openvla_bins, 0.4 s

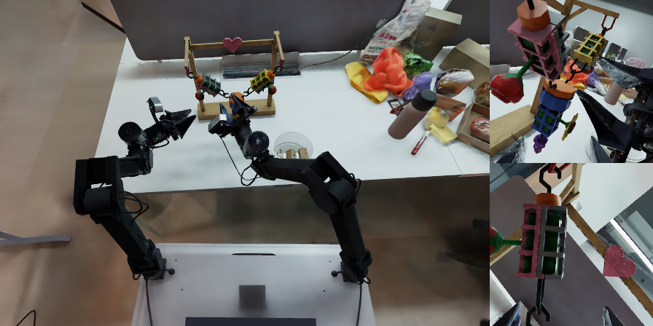R -54 -195 814, -42 -89 16, 65 -42 -63, 54. L -177 -154 821, 83 -53 16, 46 51 -72, 42. Camera 865, -1 -48 -87

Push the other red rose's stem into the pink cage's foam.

171 142 120 114 135 125 161 122 159 112 119 104 106 123
